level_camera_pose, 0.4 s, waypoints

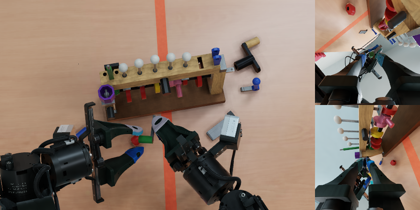R 3 802 216, -62 19 76, 18 98 -10, 7. L -34 800 188, 83 42 37, -4 -62 78, 26. Camera 918, 0 95 30, 100 0 0
R501700304438519576518598490007 L492700297583542537496438578026

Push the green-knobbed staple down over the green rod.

R501700304438519576518598490000 L492700297583542537496438578000
